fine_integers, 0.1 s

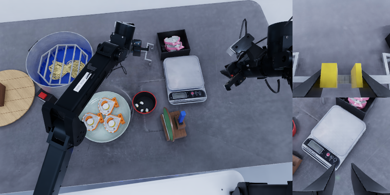R 368 -286 209, 45 34 -82, 60 -80 -1, 21. L 600 11 72, 68 -15 -72, -22 -97 0, 42. Camera 60 -22 763, 40 -2 -92, -10 -100 -2
36813,-28601,20941,-26844,-8931,-8294,2094,59958,1053,7246,28221,-3200,11381,4154

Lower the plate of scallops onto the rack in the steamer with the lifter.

36816,-28605,20937,-26845,-8928,-8294,2136,57011,1062,11257,27985,-3435,11540,3828
